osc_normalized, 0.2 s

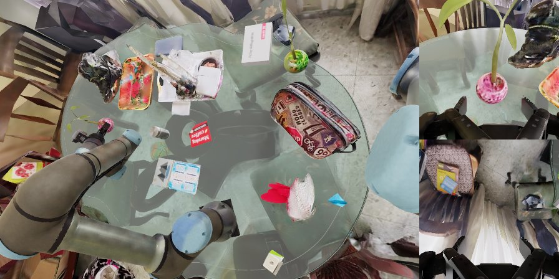R 363 -516 438, 50 -7 -86, 13 99 0, 88. L 598 790 97, 71 28 -65, 37 -93 0, 88. Camera 1 -1 852, 33 33 -89, -36 -82 -44

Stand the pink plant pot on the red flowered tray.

[0.000, 0.000, 0.000, 0.000, 0.000, 0.000, -1.00, 0.052, 0.022, -0.042, 0.000, 0.000, 0.000, -1.00]
